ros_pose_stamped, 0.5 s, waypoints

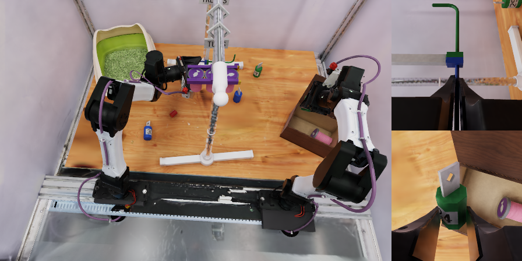R 327 -373 163, 62 6 -78, -17 -96 -21, 31. L 475 49 214, 36 -93 -3, 0 4 -100, 5. Camera -193 27 921, 46 2 -89, 6 -100 1
right_pose: {position: {x: 0.3269, y: -0.3726, z: 0.1633}, orientation: {x: -0.936, y: 0.117, z: -0.323, w: 0.070}}
right_gripper: {position: 0.0314}
left_pose: {position: {x: 0.4747, y: 0.0487, z: 0.2141}, orientation: {x: -0.127, y: 0.708, z: -0.683, w: 0.129}}
left_gripper: {position: 0.0054}

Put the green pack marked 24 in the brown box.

right_pose: {position: {x: 0.3112, y: -0.3841, z: 0.0745}, orientation: {x: -0.933, y: 0.167, z: -0.298, w: 0.110}}
right_gripper: {position: 0.0155}
left_pose: {position: {x: 0.4742, y: 0.0479, z: 0.2141}, orientation: {x: -0.127, y: 0.709, z: -0.681, w: 0.132}}
left_gripper: {position: 0.0000}
